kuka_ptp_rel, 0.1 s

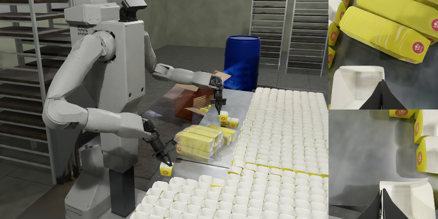R joints -28 -60 71 115 -82 -24 -48, 468 -203 70, 58 7 -81, 24 -97 9, 1. L joints -15 47 12 -96 -5 13 71, 464 457 123, 31 -49 -82, -90 -42 -9, 0. Torso joints -240. Base. Camera 1169 -1452 880, -48 81 -34, 86 51 0

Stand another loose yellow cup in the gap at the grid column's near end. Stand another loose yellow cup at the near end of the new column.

R: PTP_REL {A1 0.28, A2 -0.53, A3 0.00, A4 -0.02, A5 0.00, A6 0.46, A7 0.67}
R: GRIP(0.0)
L: GRIP(0.0)
